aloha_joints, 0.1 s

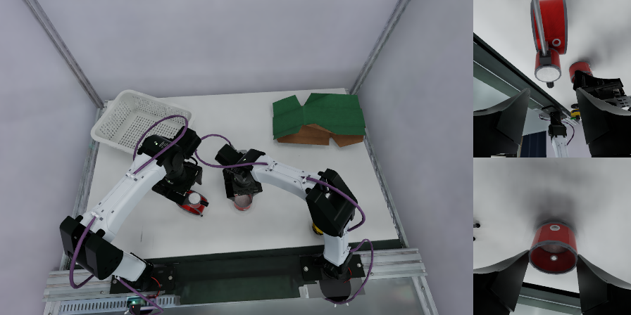R joints 47 111 84 -52 6 38, 254 -30 52, 18 6 -98, 15 -99 -3, 68. L joints -33 90 87 -84 -4 -95, 227 134 182, 7 3 -100, 88 -47 4, 70. Camera -85 13 959, 48 -3 -88, -6 -100 0
[-0.580, 1.565, 1.525, -1.473, -0.071, -1.656, 0.76, 0.820, 1.942, 1.463, -0.913, 0.104, 0.663, 0.74]

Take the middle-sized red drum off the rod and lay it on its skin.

[-0.579, 1.574, 1.524, -1.506, -0.086, -1.655, 0.74, 0.824, 1.953, 1.458, -0.929, 0.111, 0.667, 0.29]
